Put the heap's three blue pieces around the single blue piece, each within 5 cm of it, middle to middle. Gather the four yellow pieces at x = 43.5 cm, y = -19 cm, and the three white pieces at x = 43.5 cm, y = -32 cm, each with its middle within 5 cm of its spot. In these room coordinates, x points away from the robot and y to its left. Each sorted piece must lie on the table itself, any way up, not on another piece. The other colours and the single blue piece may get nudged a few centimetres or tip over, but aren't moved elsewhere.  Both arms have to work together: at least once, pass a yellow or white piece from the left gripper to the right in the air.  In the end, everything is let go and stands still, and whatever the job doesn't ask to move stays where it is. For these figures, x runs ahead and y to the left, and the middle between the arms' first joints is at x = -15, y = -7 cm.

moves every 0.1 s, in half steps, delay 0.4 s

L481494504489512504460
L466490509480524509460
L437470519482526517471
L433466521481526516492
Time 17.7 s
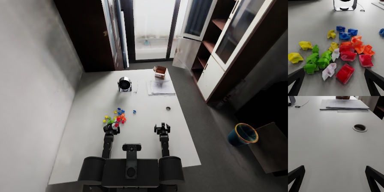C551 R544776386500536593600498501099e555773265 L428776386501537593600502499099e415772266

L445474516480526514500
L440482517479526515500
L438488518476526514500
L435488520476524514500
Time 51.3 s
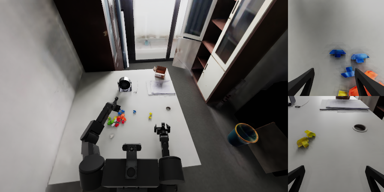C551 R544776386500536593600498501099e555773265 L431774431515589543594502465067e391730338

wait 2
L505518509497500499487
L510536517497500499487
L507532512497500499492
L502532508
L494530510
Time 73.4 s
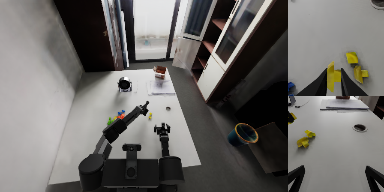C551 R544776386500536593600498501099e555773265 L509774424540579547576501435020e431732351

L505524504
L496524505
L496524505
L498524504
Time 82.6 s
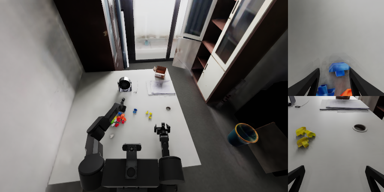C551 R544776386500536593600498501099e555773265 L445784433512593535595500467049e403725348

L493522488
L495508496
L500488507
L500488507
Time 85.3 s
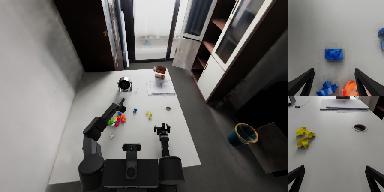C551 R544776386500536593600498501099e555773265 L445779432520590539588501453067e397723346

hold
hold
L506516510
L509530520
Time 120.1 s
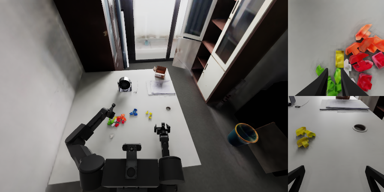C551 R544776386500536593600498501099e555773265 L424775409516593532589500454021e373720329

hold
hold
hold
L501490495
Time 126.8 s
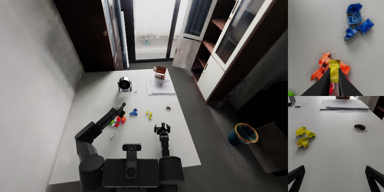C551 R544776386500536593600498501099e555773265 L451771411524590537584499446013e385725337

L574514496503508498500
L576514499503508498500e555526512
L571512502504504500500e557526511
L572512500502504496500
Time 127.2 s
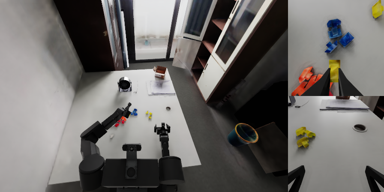C551 R544776386500536593600498501099e555773265 L466771412529587540582499443013e393728341

L574518496503506498500
L569522499504504500500
L570522496502504499500
L572524497503506498500
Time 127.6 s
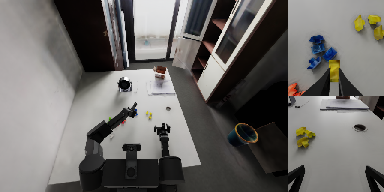C551 R544776386500536593600498501099e555773265 L481769413533584542579500439013e403731344

L573528501506506499500
L563532500
L552550502503504501500
L542568508504504500500
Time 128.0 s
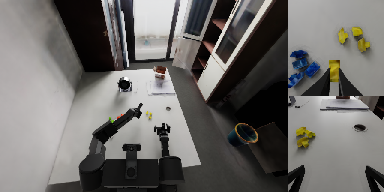C551 R544776386500536593600498501099e555773265 L494770413538581544577499436013e413733347

L515564503
L502562496495500507500
L504554495
L504544495e517518490
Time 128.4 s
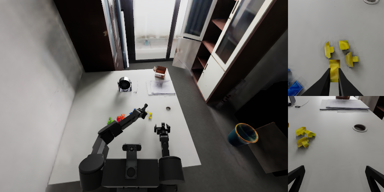C551 R544776386500536593600498501099e555773265 L507773415543577547575499434013e422734348

L505532488e512518488
L506522487
L504516491
L503514494
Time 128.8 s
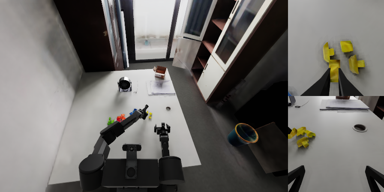C551 R544776386500536593600498501099e555773265 L508781417541578547575501434013e425735348

L503514494
L503514494498500501514
L501510495500500500514
L499504498500500500510
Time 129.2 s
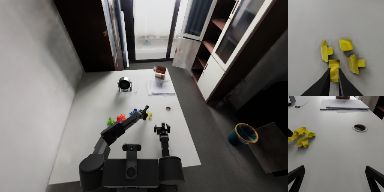C551 R544776386500536593600498501099e555773265 L508782416541578547575500434013e426737348

hold
hold
hold
L499486503
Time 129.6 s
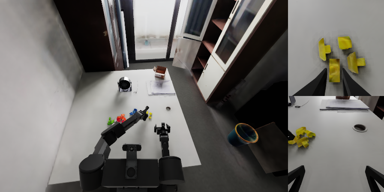C551 R544776386500536593600498501099e555773265 L508784415541579546575500434025e427737347

L499472503
L487436489
L476404475
L469378472509502495540
L464378475508502498540
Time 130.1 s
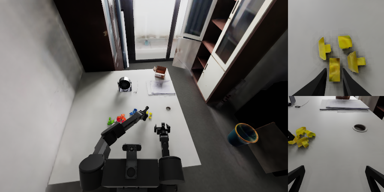C551 R544776386500536593600498501099e555773265 L508784415540580545575500434025e426737347

L486412485507504496530
L501450497507504496511
L500486500
L497494499
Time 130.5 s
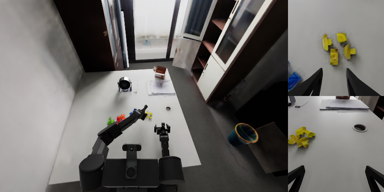C551 R544776386500536593600498501099e555773265 L503771409539581544575500434049e420737346

L497496502
L497494502
L497494502e498504497
L495494503e498504497
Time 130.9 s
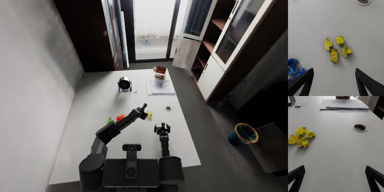C551 R544776386500536593600498501099e555773265 L503762408540579546574501433069e417735347

L498496504
hold
hold
hold
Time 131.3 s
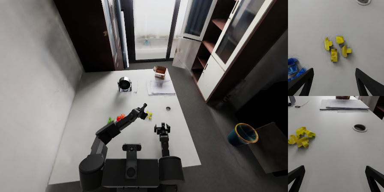C551 R544776386500536593600498501099e555773265 L503762408541579545575500433069e417735347

hold
hold
L476502484498498501495
L453502467497498502495
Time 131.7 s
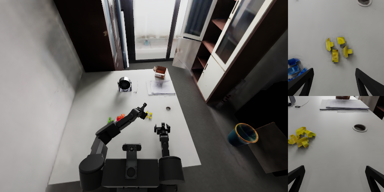C551 R544776386500536593600498501099e555773265 L502762409540579546575500434069e416735347

L434506458495498503494
L429508458493496504500
L443502459495496503500
L447500457497498502500
L443502455494498501500
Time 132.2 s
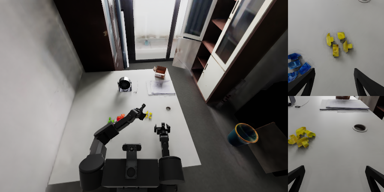C551 R544776386500536593600498501099e555773265 L497762405539580545575501434064e412736345

L438504458494498501500
L438504458494498501500
L439504452492498502500
L442504453492498502500e440480473
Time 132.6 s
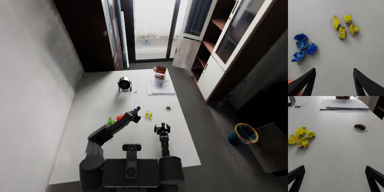C551 R544776386500536593600498501099e555773265 L485762397535583543577501436062e401737339

L441504456495498503500e438472474
L439504455495500507500
L443502455493498504500
L444506452492498502500
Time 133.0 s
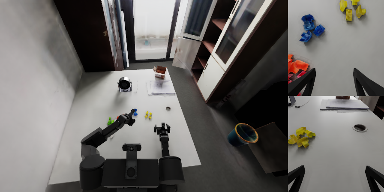C551 R544776386500536593600498501099e555773265 L472763390532585541578500438062e390737332

L440510449492498502500
L439504455492498502500e442462464
L440504454492498502500e445456465
L435504457495498507500
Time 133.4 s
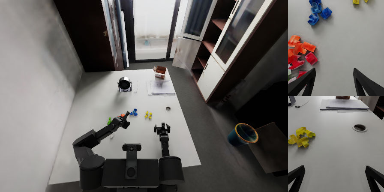C551 R544776386500536593600498501099e555773265 L461763382529587540579502439062e379732326

L442502457493498504500
L443508450490498503500
L438506453493496504500
L439504455493496504500
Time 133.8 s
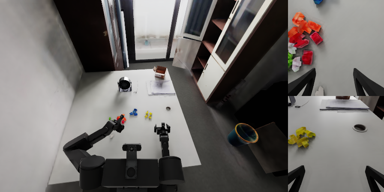C551 R544776386500536593600498501099e555773265 L448764374525590537581501441062e369727318

L441508456490498503500
L446508460492498502500e464454458
L449510465495496503500
L459510470493498504500
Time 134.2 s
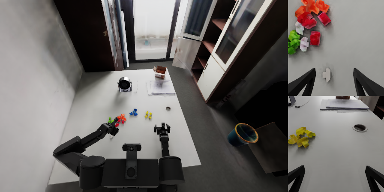C551 R544776386500536593600498501099e555773265 L436765366522592534582502443062e360720309

L481524476491500501500
L493526492
L494532494
L493532495495496503500
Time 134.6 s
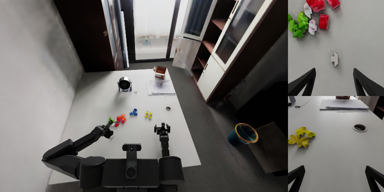C551 R544776386500536593600498501099e555773265 L425765360519593532583502445062e353712301

L494532497495496503500
L495528499
L497530499
L497530499
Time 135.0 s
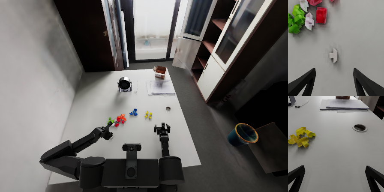C551 R544776386500536593600498501099e555773265 L425768358520593531583501444062e352711299

L501524497
L499518498
L502514499
L502514499
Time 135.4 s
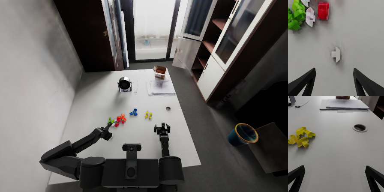C551 R544776386500536593600498501099e555773265 L423771359518593531584502445062e353711299

L502512499
L501512497
L501510497
L502506499
hold
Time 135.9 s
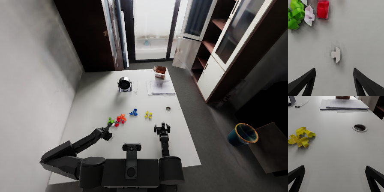C551 R544776386500536593600498501099e555773265 L423772358518594530584502445062e353712299

hold
hold
hold
L503520505500498500486
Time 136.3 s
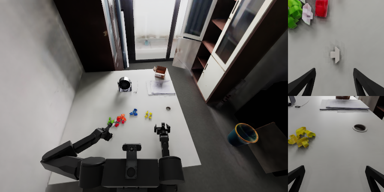C551 R544776386500536593600498501099e555773265 L423773358518594529584501445062e353713299

L507540512500498500486
L512558512497498499493
L509560511
L504548511
L503538510
L501522509
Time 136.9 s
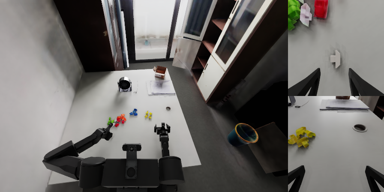C551 R544776386500536593600498501099e555773265 L424778360518594530584501446047e355716301

L502516503
L500508500
L502504499
L502502499500500500467
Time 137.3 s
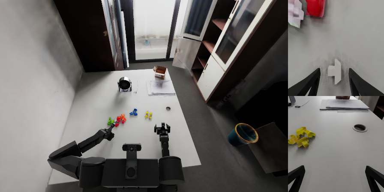C551 R544776386500536593600498501099e555773265 L426786362518594530584501446047e357721303

L500500500500500500467
L502500499500500500480
L502500499499500498495
L502500499499500498495
